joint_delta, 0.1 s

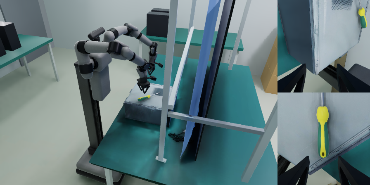R joints -103 3 -106 -85 129 48 13, 330 55 254, -1 2 -100, 78 -62 -2, 43. L joints -69 78 -88 -77 80 53 -62, 276 371 237, 5 -72 -69, 5 -69 72, 45. Camera 774 -1207 1153, -29 77 -56, 93 36 0

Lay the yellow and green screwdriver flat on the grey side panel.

R490514513493503519496501 L500500500500500500500501
